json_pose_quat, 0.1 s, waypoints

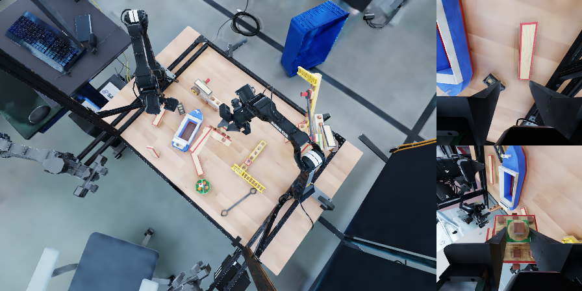R -26 -4 197, -66 42 -62, 26 -64 -72, 31. L -99 320 87, 5 -6 -100, -30 95 -7, 49. Camera -271 -193 1109, 18 16 -97, 65 -76 0
{"right": {"position": [-0.026, -0.004, 0.197], "rotation": [0.333, -0.859, -0.263, 0.285], "gripper": 0.031}, "left": {"position": [-0.099, 0.320, 0.087], "rotation": [0.018, -0.153, 0.988, -0.034], "gripper": 0.049}}

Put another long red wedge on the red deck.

{"right": {"position": [-0.026, -0.005, 0.197], "rotation": [0.333, -0.860, -0.263, 0.285], "gripper": 0.000}, "left": {"position": [-0.095, 0.347, 0.071], "rotation": [0.002, -0.166, 0.986, 0.005]}}
